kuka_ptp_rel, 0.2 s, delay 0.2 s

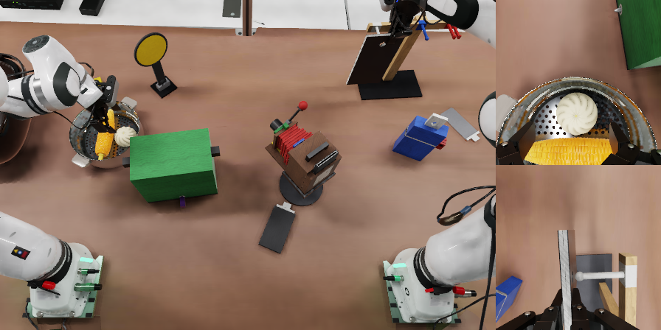R joints 9 16 -2 -91 0 107 -86, 643 -437 325, 0 0 -100, 100 8 0, 11. L joints -21 -1 13 -146 -21 146 98, 449 435 131, 1 -21 -98, -100 -1 0, 84. Camera -151 -7 1105, 42 0 -91, 2 -100 1

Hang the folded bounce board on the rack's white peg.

R: PTP_REL {A1 0.01, A2 0.01, A3 -0.01, A4 0.08, A5 0.01, A6 -0.10, A7 -0.01}
R: GRIP(0.0)
L: GRIP(83.9)
